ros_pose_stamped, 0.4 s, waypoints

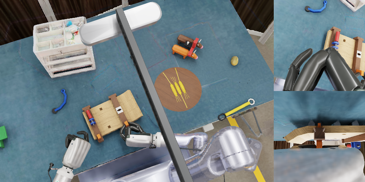R 274 -5 68, 86 12 -50, -13 99 1, 11, tips -11 99 106, -30 107 138, -31 74 86, -43 74 67, -58 71 57. L 277 200 150, 61 -6 -79, 32 -89 32, 26, tips 20 96 117, 44 114 141, 34 77 77, 47 83 63, 62 81 51. Camera -24 59 1262, 33 -12 -94, -35 -94 0
right_pose: {position: {x: 0.2744, y: -0.0053, z: 0.0682}, orientation: {x: -0.054, y: 0.863, z: 0.040, w: 0.501}}
right_gripper: {position: 0.0110}
right_thumb: {thumb_x: -0.0111, thumb_y: 0.0993, thumb_z: 0.1063}
right_index: {index_x: -0.0305, index_y: 0.1072, index_z: 0.1377}
right_middle: {middle_x: -0.0312, middle_y: 0.0741, middle_z: 0.0862}
right_ring: {ring_x: -0.0426, ring_y: 0.0742, ring_z: 0.0671}
right_little: {little_x: -0.0584, little_y: 0.0712, little_z: 0.0571}
left_pose: {position: {x: 0.2769, y: 0.2002, z: 0.1502}, orientation: {x: 0.922, y: 0.210, z: 0.310, w: 0.101}}
left_gripper: {position: 0.0264}
left_thumb: {thumb_x: 0.0200, thumb_y: 0.0957, thumb_z: 0.1166}
left_index: {index_x: 0.0441, index_y: 0.1143, index_z: 0.1410}
left_middle: {middle_x: 0.0337, middle_y: 0.0769, middle_z: 0.0770}
left_ring: {ring_x: 0.0467, ring_y: 0.0835, ring_z: 0.0626}
left_little: {little_x: 0.0616, little_y: 0.0807, little_z: 0.0513}

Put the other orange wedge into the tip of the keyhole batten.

right_pose: {position: {x: 0.2746, y: -0.0056, z: 0.0661}, orientation: {x: -0.054, y: 0.863, z: 0.039, w: 0.500}}
right_gripper: {position: 0.0000}
right_thumb: {thumb_x: -0.0112, thumb_y: 0.0993, thumb_z: 0.1065}
right_index: {index_x: -0.0305, index_y: 0.1072, index_z: 0.1378}
right_middle: {middle_x: -0.0312, middle_y: 0.0741, middle_z: 0.0860}
left_pose: {position: {x: 0.2769, y: 0.2000, z: 0.1506}, orientation: {x: 0.922, y: 0.210, z: 0.310, w: 0.101}}
left_gripper: {position: 0.0307}
left_thumb: {thumb_x: 0.0197, thumb_y: 0.0962, thumb_z: 0.1158}
left_index: {index_x: 0.0439, index_y: 0.1132, index_z: 0.1406}
